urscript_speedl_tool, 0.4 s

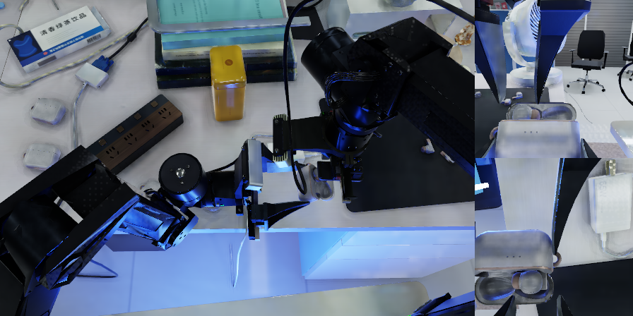R 154 548 255, -2 100 -1, 2 1 100, 29. L 115 583 236, 99 -11 2, 2 -2 -100, 59. Camera 688, 2 90 44, 100 -3 0

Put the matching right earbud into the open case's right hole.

speedl(in_tool([-0.101, 0.184, 0.023, -0.40, 0.33, 1.07]), a=5) # right
rq_move(152) # right
speedl(in_tool([0.000, 0.000, 0.000, 0.00, 0.00, 0.00]), a=5) # left
rq_move(201) # left
